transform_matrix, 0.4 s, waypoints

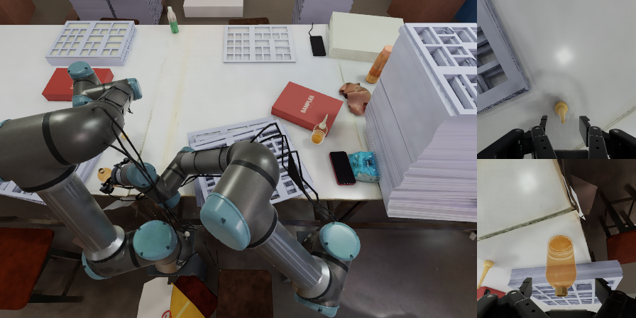R 261 525 117, 31 69 -65, -91 41 0, 87. L 525 578 92, 0 0 -100, 79 -61 0, 48. Camera -171 19 984, 51 1 -86, 1 -100 -1
right matrix: -0.267 -0.913 0.309 0.261 -0.593 0.408 0.694 0.525 -0.760 0.002 -0.650 0.117; gripper: 0.087
left matrix: 0.609 0.793 -0.003 0.525 0.793 -0.609 -0.004 0.578 -0.005 0.000 -1.000 0.092; gripper: 0.048

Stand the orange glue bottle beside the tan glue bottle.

left matrix: 0.900 0.436 0.002 0.473 0.436 -0.900 -0.002 0.588 0.001 0.002 -1.000 0.137
